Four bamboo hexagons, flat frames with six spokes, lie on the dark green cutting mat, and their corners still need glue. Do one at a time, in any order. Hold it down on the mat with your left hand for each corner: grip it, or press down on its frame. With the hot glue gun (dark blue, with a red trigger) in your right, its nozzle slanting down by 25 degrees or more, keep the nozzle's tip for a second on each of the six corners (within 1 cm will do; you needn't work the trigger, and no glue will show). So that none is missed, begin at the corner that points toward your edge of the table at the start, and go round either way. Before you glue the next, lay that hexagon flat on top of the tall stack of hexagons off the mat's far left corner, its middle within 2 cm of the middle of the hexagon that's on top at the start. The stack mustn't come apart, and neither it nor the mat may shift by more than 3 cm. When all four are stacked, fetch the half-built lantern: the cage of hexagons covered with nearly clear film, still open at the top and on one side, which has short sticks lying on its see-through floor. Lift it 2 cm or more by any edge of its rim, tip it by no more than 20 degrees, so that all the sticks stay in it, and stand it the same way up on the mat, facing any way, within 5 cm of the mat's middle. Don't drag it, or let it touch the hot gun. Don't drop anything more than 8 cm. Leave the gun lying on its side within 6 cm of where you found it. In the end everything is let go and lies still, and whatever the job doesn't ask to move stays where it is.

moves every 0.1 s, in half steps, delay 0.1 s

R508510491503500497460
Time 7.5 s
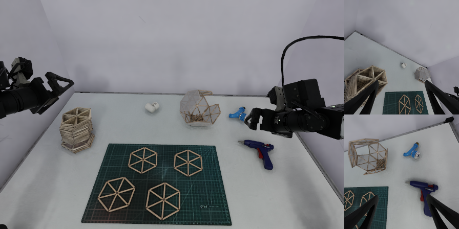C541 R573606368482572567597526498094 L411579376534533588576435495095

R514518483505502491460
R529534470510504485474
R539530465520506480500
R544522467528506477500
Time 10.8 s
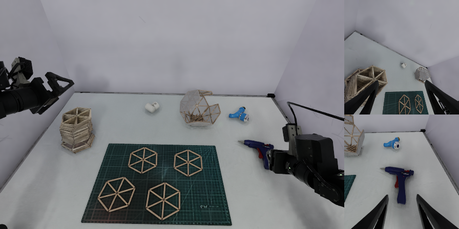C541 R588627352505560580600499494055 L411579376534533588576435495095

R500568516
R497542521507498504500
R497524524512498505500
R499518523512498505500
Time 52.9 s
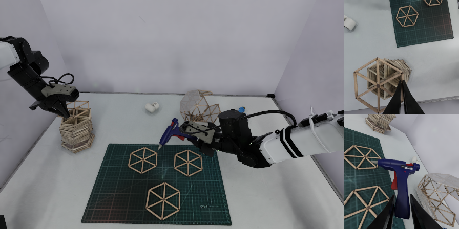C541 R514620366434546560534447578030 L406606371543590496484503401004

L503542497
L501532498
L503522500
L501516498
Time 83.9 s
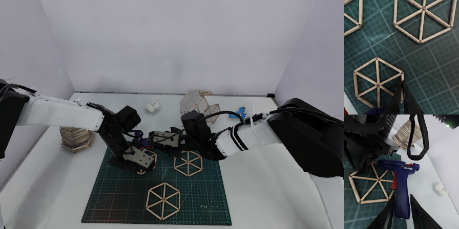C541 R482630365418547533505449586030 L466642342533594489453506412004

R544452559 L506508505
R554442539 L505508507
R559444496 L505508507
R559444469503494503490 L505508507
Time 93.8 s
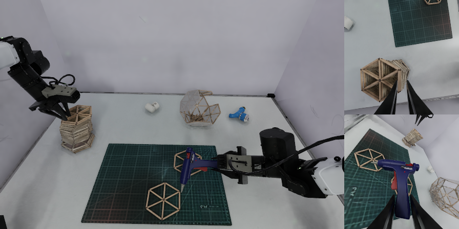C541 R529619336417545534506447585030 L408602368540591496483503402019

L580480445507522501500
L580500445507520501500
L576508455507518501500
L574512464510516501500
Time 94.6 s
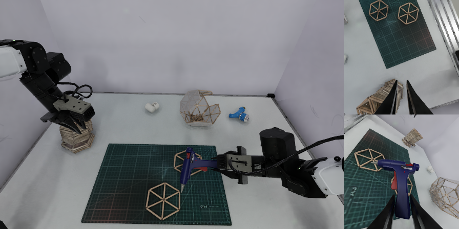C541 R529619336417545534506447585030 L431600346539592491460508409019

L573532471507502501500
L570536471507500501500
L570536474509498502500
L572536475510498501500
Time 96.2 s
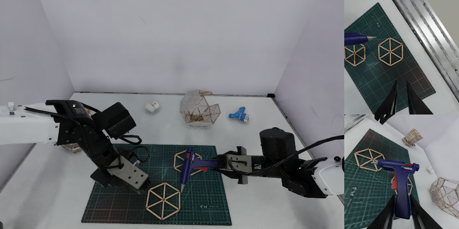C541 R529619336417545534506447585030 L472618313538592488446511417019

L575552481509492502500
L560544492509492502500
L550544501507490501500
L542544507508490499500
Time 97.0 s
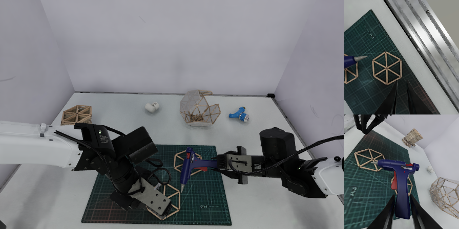C541 R529619336417545534506447585030 L483627306537592489445511417019

L526538507508494499500
L526536507507494501500
L527536505507494501500
L525534508507494501500
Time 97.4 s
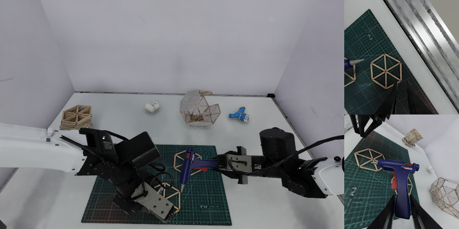C541 R529619336417545534506447585030 L484629305537592489445512417019

L522528511507494501500
L518524513507494501500
L516522512507494501500
L516522512507494501500
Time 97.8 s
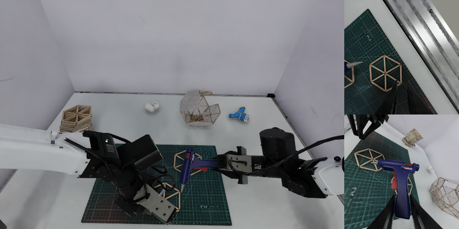C541 R529619336417545534506447585030 L485630304537592489445512417019

L516522512507494501500
L512520511506496502500
L509512508
L505504507
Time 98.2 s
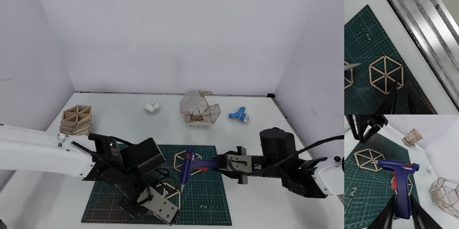C541 R529619336417545534506447585030 L486633305536593492447513416019

L505498504
L503496500
hold
hold
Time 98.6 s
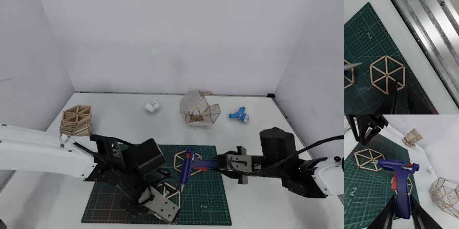C541 R529619336417545534506447585030 L487633306536593493447514416019

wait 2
R492502491 L504516498
R486504483 L507536498
R475510468 L507548498
R467516456497500503490 L503552497
R465526449 L498534499498498499495
R472536449493504502490 L503516500500498497495
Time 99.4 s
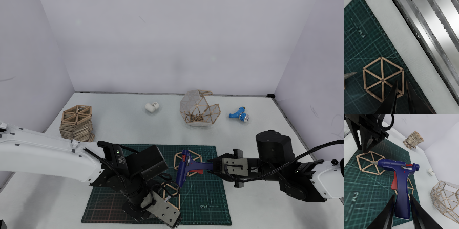C541 R524619332416543533505445584030 L487640305535593492447513416018

R485536466493506499490 L503506500
R491536474493508499490 L500504500
R493534478494508500490 L498506499
R493536475494506500490 L497506497
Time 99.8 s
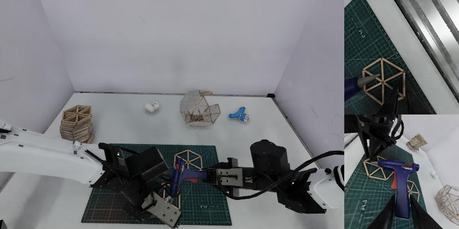C541 R521621328416543534506445584030 L488640306537593493447515416015

R494536473493504499490 L495506496
R497530479494504498490 L497504497
R502524486496504499490 L497508497
R506522487496504499490 L500512500
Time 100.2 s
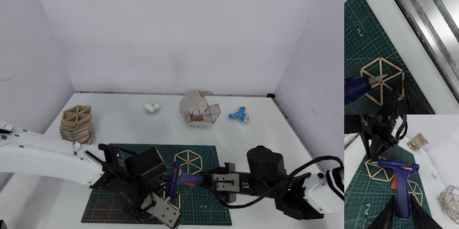C541 R519623325416543534506446584030 L487641306536593493448514416015

R508524488494504498490 L500518500
R509524487494504498490 L500518500
R509524487493502499490 L500512500
R509524487493502499490 L500510500
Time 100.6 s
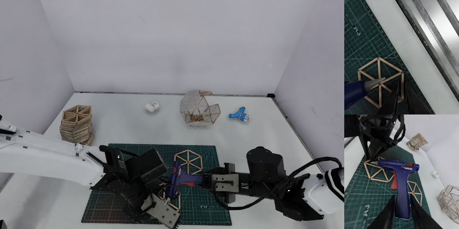C541 R519624325417543535507445583030 L487642306536593493448514416015

R508522488494502498490 L500510500500500500491
R502510494 L500510500500500500491
R498500499 L503508503501500498495
L506508508
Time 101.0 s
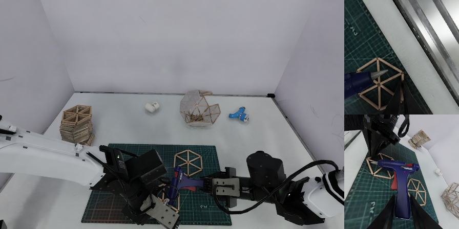C541 R520626324417545534507448585030 L487642305536593491447512416004

L506508508
L506508508
L506508508
L506508508
L505508507497500503500
L505508507489500506500
L505508507489500506500
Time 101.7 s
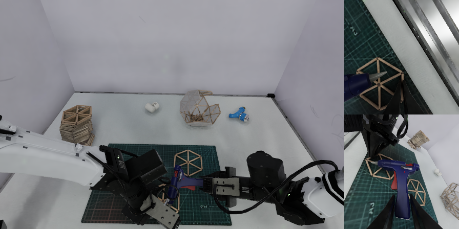C541 R520626324417544535507447585030 L487642305535593491447511416004

L506508502490500505500
L506508502
L506508502
L506508502
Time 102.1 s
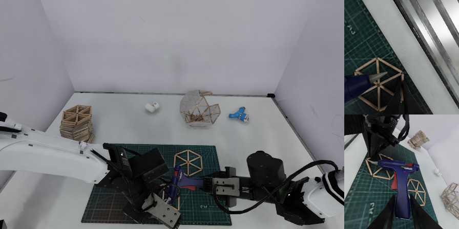C541 R520626324417544535507447585030 L487642305533594489447508415004

L506508502
L506508502
L506508502
R495504496 L506508502
R492506493 L506508502
R488510489 L506508502
R484506488 L506508502
R482502490 L506508502
R482496493 L506508502
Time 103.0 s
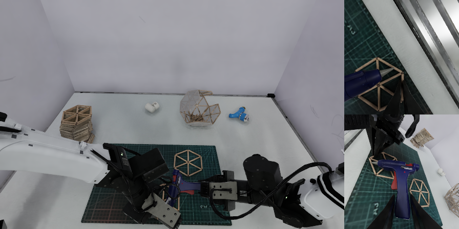C541 R518629321418547533505448585030 L487642305533594489447508415004

R483496496500502506490 L506508502
R483498496 L506508502
R486498498 L506508502
R489496501 L506508502
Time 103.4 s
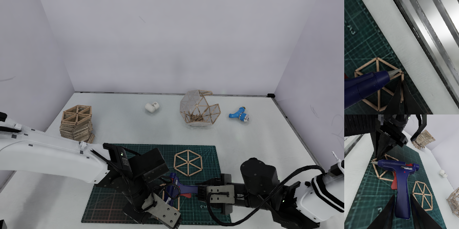C541 R516630320417546532505449586030 L487642305533594489447508415004

R493494505 L506508502
R495494506 L506508502
R496494507 L506508502
R496494507 L506508502
R496494507 L506508502
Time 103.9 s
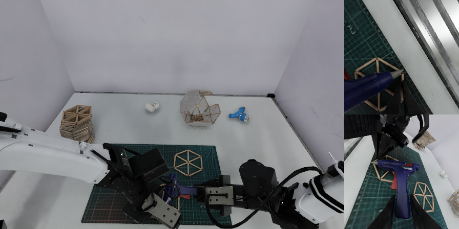C541 R515630319417546532505449586030 L487642305533594488447508415004

R496494507 L506508502
R498494506 L506508502
R496494505 L506508502
R496496505 L506508502
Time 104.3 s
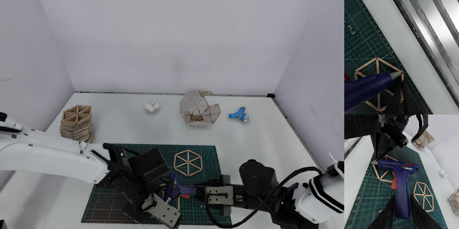C541 R515630320417545533506449586030 L487642305533594488447508415004

R497496503 L506508502
L506508502
L506508502
L506508502
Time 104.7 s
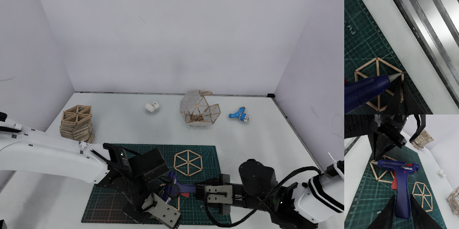C541 R515630320417545534507448585030 L487642305533594488447508415004

L506508502
L506508502
L506508502
L506508502
R521488510 L506508502
R537482519 L506508502
R541478520 L506508502
R545486515 L506508502
R543506500497492497490 L506508502
R542522491494490495490 L506508502
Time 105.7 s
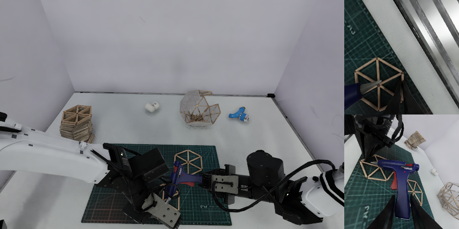C541 R520625327417541538511446583030 L487642305533594488447508415004

R539524489494492495490 L506508502
R529518488495490496490 L506508502
R525514487494490498490 L506508502
R520512486496492499490 L506508502
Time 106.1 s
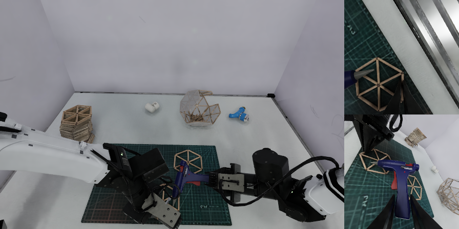C541 R524627328418543537510446584030 L487642305533594488447508415004

R519516485494492498490 L506508502
R519522485494492498490 L506508502
R517522486496494499490 L506508502
R515522486494494498490 L506508502
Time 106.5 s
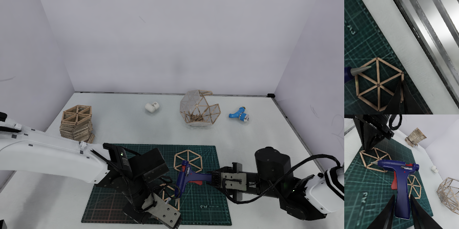C541 R526627329417543537509447584030 L487642305533594488447508415004

R510520482494494498490 L506508502
R509512484496494499490 L506508502
R507510485496494499490 L507508504
R507510485496494499490 L506508502
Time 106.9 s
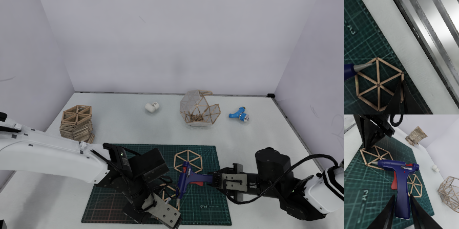C541 R526628329417544536509447584030 L487642305533594488447508415004

R507510485496496499490 L506508502
R509510487 L506508502
R506508490 L506508502
R502502494 L506508502
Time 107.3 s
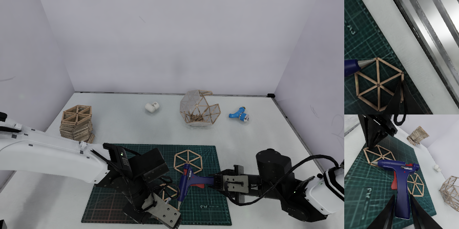C541 R528630327417545534507448585030 L487642305533594488447508415004

L506508502
L506508502
L506508502
L506508502
L506508502
L506508502
L506508502
L506508502
L506508502
L506508502
L506508502
R500488524 L506508502
R502480544 L506508502
R501478551 L506508502
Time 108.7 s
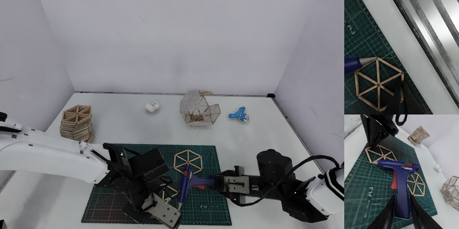C541 R528630328417545534507449586030 L487642305533594488447508415004

R497480556 L506508502
R494492543 L506508502
R497506534498494499490 L506508502
R497514531497494497490 L506508502
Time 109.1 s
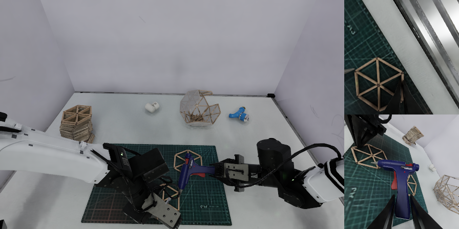C541 R528626336417542536509447584030 L487642305533594488447508415004

R496518526497494497490 L506508502
R496514523496496499490 L506508502
R494510519 L506508502
R494512519 L506508502
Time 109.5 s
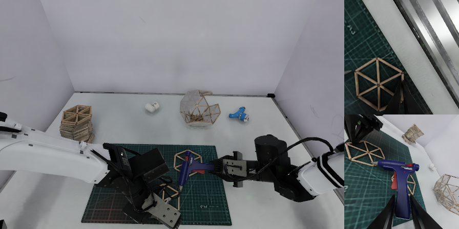C541 R529628339417543535508447585030 L487642305533594488447508415004

R494514519 L506508502
R494516519 L506508502
R496510517 L506508502
R494502516 L506508502
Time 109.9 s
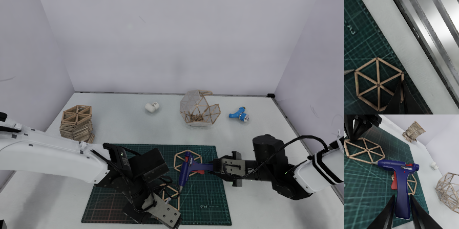C541 R529630340418545534508449586030 L487642305533594488447508415004

R493496515 L506508502
R493496515 L506508502
R494498513 L506508502
R494498513 L506508502
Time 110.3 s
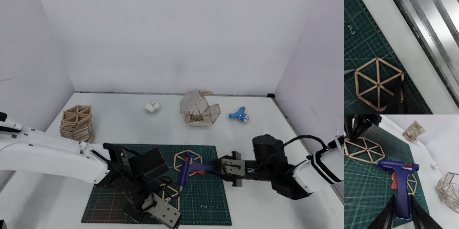C541 R529630340417545534508449586030 L487642305533594488447508415004

R494498510 L506508502
R495498506 L506508502
R497500500 L506508502
L506508502
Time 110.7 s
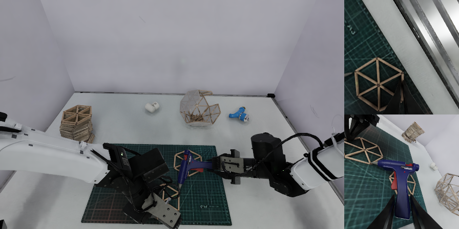C541 R528630341417544534507448585030 L487642305533594488447508415004

L506508502
L506508502
L506508502
L506508502
L506508502
L506508502
L506508502
L506508502
L506508502
L507508504
R481490513 L506508502
R466482521 L506508502
R459478526 L506508502
R461492524 L506508502
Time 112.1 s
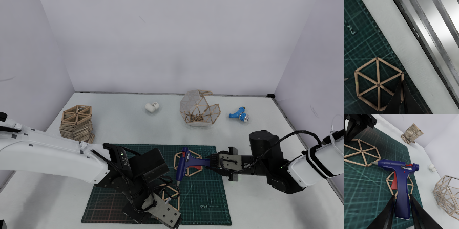C541 R524626345415541534507445584030 L487642305533594488447508415004

R470512516494504495490 L506508502
R476524516490506494490 L506508502
R480522514491506495490 L506508502
R483514514493506496490 L506508502
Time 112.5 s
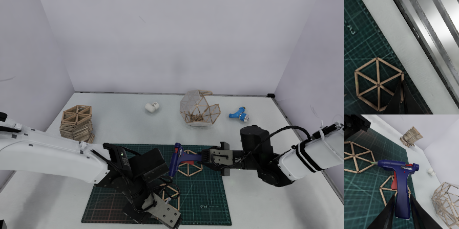C541 R519627347415542533506446584030 L487642305533594488447508415004

R485510514494506498490 L506508502
R488506511494506498490 L506508502
R489510509494506498490 L506508502
R491514508494506498490 L506508502
